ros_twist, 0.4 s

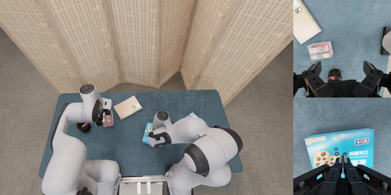R 285 -98 94, 1 7 -100, -92 38 2, 2. L 320 255 315, -3 1 -100, -100 1 3, 85. Camera -87 -16 1268, 50 -1 -86, -2 -100 0

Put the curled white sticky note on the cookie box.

right_twist: {linear: {x: -0.001, y: 0.001, z: -0.017}, angular: {x: 0.00, y: 0.00, z: -0.01}}
right_gripper: {position: 0.000}
left_twist: {linear: {x: 0.000, y: 0.000, z: 0.000}, angular: {x: 0.00, y: 0.00, z: 0.00}}
left_gripper: {position: 0.085}
